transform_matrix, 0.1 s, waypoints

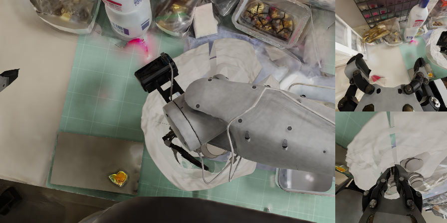R 349 8 43, 11 7 -99, 70 -71 3, 9. L 360 351 233, 80 -20 -56, -25 -97 0, 120. Camera 184 22 1030, 17 3 -98, 19 -98 0
right matrix: 0.705 0.701 0.111 0.349 0.698 -0.713 0.067 0.008 0.126 0.030 -0.992 0.043; gripper: 0.009
left matrix: 0.542 -0.250 0.802 0.360 -0.144 -0.968 -0.205 0.351 0.828 -0.005 -0.560 0.233; gripper: 0.120

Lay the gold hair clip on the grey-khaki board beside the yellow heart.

right matrix: 0.701 0.703 0.121 0.353 0.699 -0.711 0.077 0.017 0.140 0.031 -0.990 0.075; gripper: 0.002
